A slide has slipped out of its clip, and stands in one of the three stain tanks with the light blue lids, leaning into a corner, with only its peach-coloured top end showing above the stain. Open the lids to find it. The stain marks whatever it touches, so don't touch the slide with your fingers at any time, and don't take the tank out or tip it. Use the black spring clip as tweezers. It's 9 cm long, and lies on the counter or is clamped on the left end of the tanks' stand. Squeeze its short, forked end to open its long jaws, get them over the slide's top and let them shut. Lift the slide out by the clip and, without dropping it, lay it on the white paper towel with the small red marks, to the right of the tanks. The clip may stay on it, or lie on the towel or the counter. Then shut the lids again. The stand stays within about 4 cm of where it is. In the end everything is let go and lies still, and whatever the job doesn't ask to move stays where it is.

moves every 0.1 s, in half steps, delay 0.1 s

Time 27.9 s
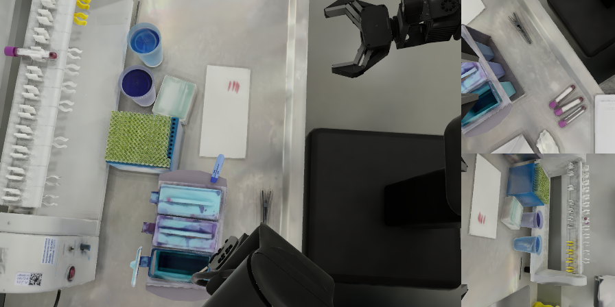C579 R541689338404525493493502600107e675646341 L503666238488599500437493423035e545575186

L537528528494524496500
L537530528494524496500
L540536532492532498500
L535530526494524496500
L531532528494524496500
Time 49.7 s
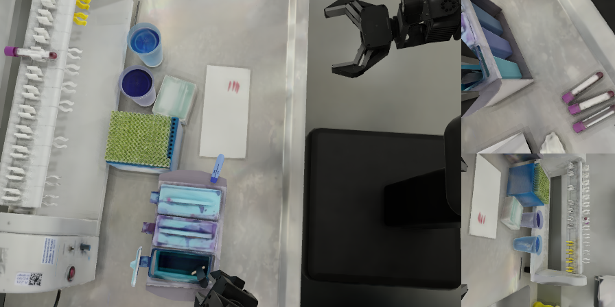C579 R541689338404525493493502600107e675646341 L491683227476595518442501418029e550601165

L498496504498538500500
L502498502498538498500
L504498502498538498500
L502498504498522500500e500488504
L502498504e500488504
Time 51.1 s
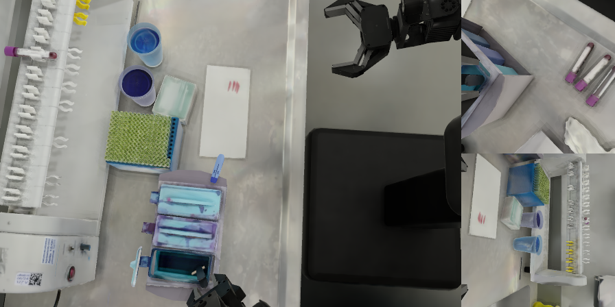C579 R541689338404525493493502600107e675646341 L490683228483596523418500443028e548599167

L498534504500506498495
L502516500500502498495
L500502500500500500495
L502502500500500500495
L502502498500500500495
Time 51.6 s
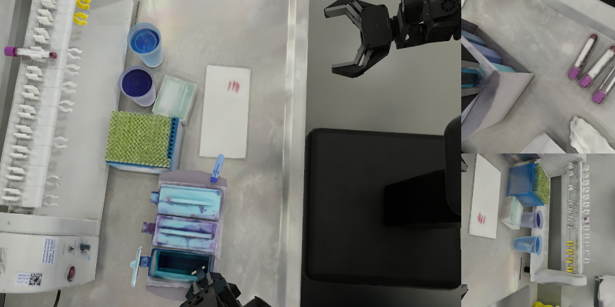C579 R541689338404525493493502600107e675646341 L489687229484596524416500446020e547601168

L500502498500500500495
L500500500500500500495
L500500500500500500495
L500500500500500500495
L500500500500500500495
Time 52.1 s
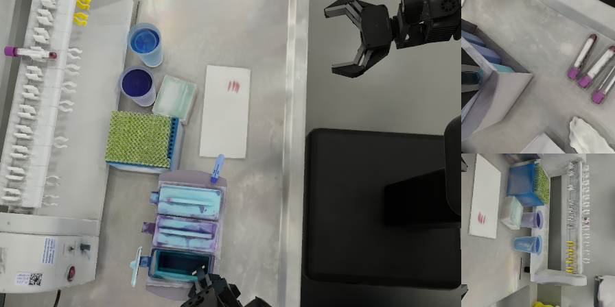C579 R541689338404525493493502600107e675646341 L490688228484596524416500446014e547601168

L500500500500500500495
L500500500500500500495
L500474500500500500508
L500450500
L496412504
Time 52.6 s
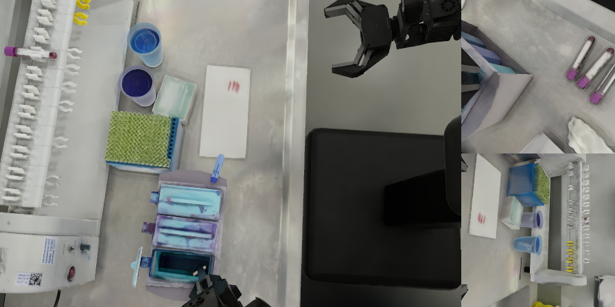C579 R541689338404525493493502600107e675646341 L490685228485596524416501446013e548599168

L494390504
L490378503
L490378503
L490378505
L492378506e521426525
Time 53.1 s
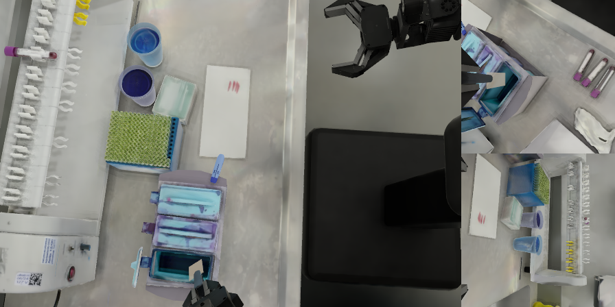C579 R541689338404525493493502600107e675646341 L490659229486596524416501446013e550589169

L492424504e517446517
L492468498
L498496498
hold
hold
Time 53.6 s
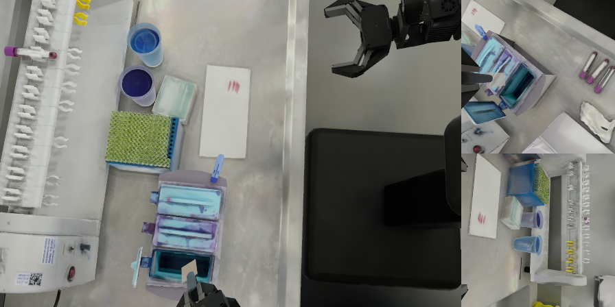C579 R541689338404525493493502600107e675646341 L489647229485596524416500446013e552580173

L505498510498484496500
L511500521494468492500
L511500525493464490500
L511500523493464490500e497448554
L507498520493462490500e505440556
L505494514490462492500
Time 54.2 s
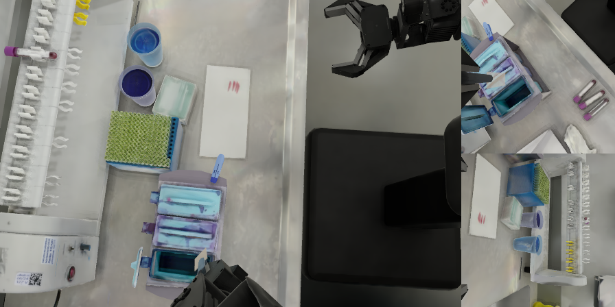C579 R541689338404525493493502600107e675646341 L493648236488598518434506425013e550574182

L507496516490462492500
L509498518490462492500
L509500516490462492500
L509502516492464492500
L511502519493464490500
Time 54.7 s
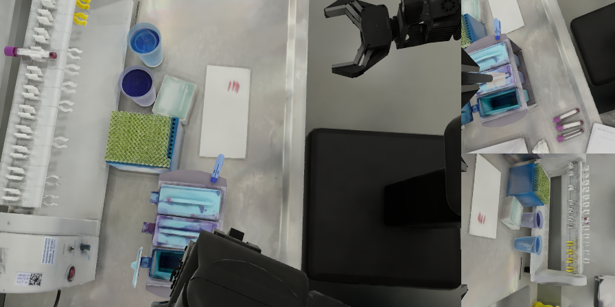C579 R541689338404525493493502600107e675646341 L496647242493599509464506407013e551562196

L513504519493462490500
L511506519495464490500
L513510519497464488500e497496522
L513512523497464486500e494504510
L515516527501464484500
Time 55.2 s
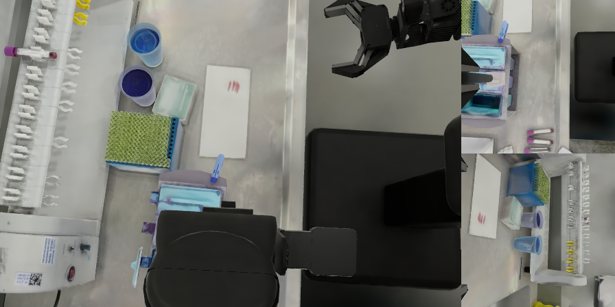C579 R541689338404525493493502600107e675646341 L500648249501600505498505400013e552558206

L515518527503464484500
L515518525501466484500
L515520525503466484500e489514483
L515524527505466484500e486518469
L518524531511466483500
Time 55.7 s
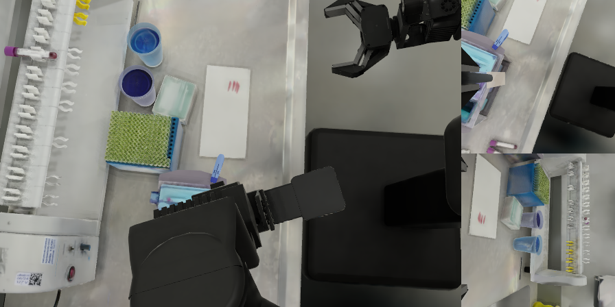C579 R541689338404525493493502600107e675646341 L503652256512599510532506405013e551559208

L518524531509466482500
L515526529509466484500
L514528531511468485500e485520477
L515530529511468483500e484526469
L518528533515466481500
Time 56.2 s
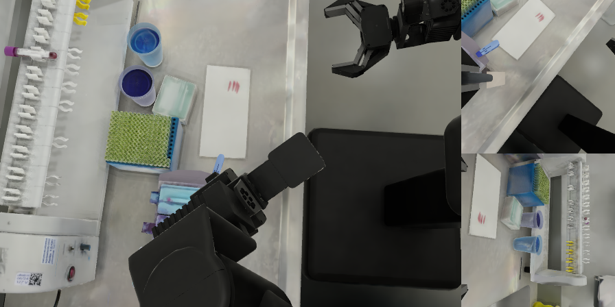C579 R541689338404525493493502600107e675646341 L505658265520595525560508421013e548562204

L516530533515468485500
L514530531513468485500
L513532529515468485500
L513534529517468485500e485530471
L513536527517468485500e484534467
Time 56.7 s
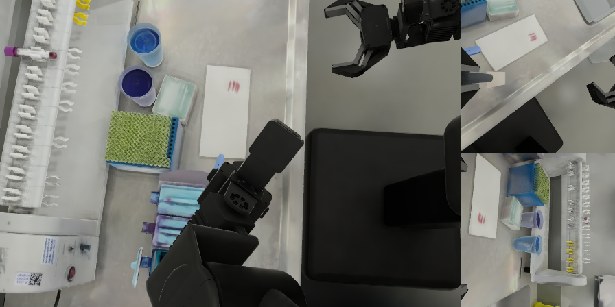C579 R541689338404525493493502600107e675646341 L508664273522587544582508444013e545566201

L514536531521468487500
L514538531521468489500
L515540529521470489500
L511540527522470491500
L511542525524470491500
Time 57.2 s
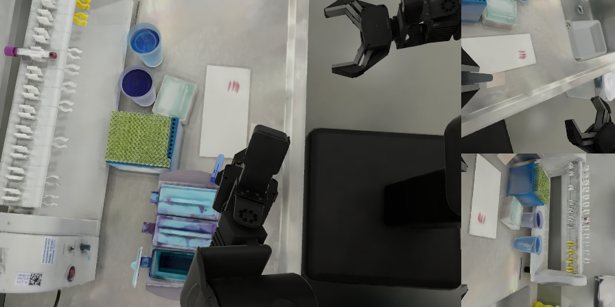C579 R541689338404525493493502600107e675646341 L509673281512575565596509472013e541575194

L513544525526470491500
L513546525526470493500
L511548523526472493500
L511550523526472495500
L511550523526472497500
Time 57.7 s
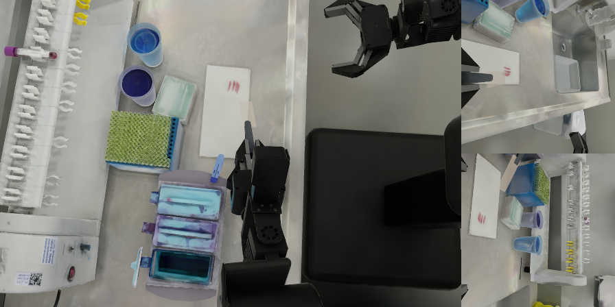C579 R541689338404525493493502600107e675646341 L509683288494557582600510501013e536591188

L513550525528474495500
L511550523528472495500e487610487
L509554520528472495500e492614494
L511552523528472495500
L509554522526472495500
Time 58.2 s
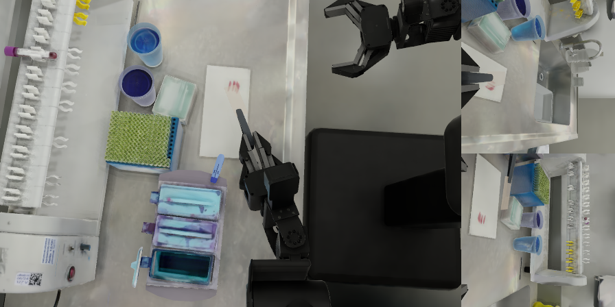C579 R541689338404525493493502600107e675646341 L509693294471535589596507528013e532615186

L513558521522478497500
L511560515514484497500
L509552510510490497500
L508530508506494498500
L506526504
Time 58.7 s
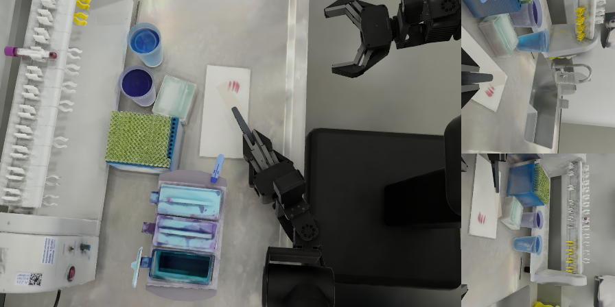C579 R541689338404525493493502600107e675646341 L510704297458522588590501543013e533636191

L502522504
L500522502
L502518502
L504512502
L504510502
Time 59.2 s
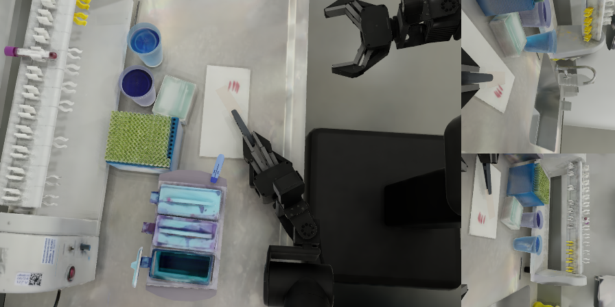C579 R541689338404525493493502600107e675646341 L510710297457522587590500544013e534640193

L502512502
L502514502
L502510502
L502506500e506510494
Le506508494
